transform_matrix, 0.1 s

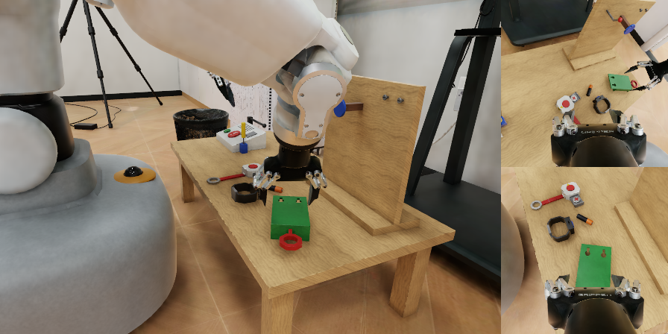R 441 -271 278, 19 44 -88, 92 -38 1, 79. L 445 38 418, 20 -58 -79, -51 -75 42, 67. Camera 162 -740 559, 37 85 -36, 92 -40 0
right matrix: 0.329 0.924 0.194 0.441 0.813 -0.382 0.440 -0.271 0.481 0.013 -0.877 0.278; gripper: 0.079
left matrix: 0.834 -0.514 0.201 0.445 -0.324 -0.751 -0.576 0.038 0.447 0.415 -0.792 0.418; gripper: 0.067

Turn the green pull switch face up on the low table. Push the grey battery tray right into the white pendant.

right matrix: 0.416 0.876 0.243 0.428 0.757 -0.482 0.442 -0.313 0.504 0.000 -0.864 0.275; gripper: 0.086
left matrix: 0.817 -0.541 0.200 0.447 -0.447 -0.813 -0.374 0.027 0.365 0.216 -0.906 0.420; gripper: 0.077
